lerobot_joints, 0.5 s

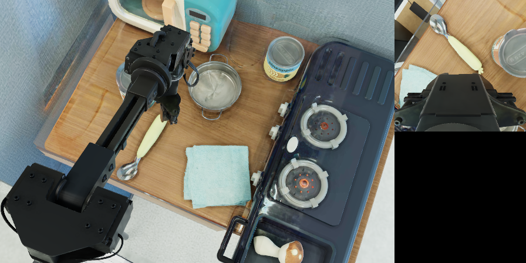R joints 6 14 5 5 82 -127, 322 48 112, -23 5 -97, 74 66 -15, 29. Camera 103 -118 771, 29 15 -94, 44 -90 0
{"j1.pos": 6.0, "j2.pos": 14.1, "j3.pos": 4.7, "j4.pos": 4.9, "j5.pos": 82.1, "j6.pos": -127.4, "grip.pos": 55}

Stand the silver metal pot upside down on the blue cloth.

{"j1.pos": 0.1, "j2.pos": 21.9, "j3.pos": -8.2, "j4.pos": 8.4, "j5.pos": 91.6, "j6.pos": -111.8, "grip.pos": 54}
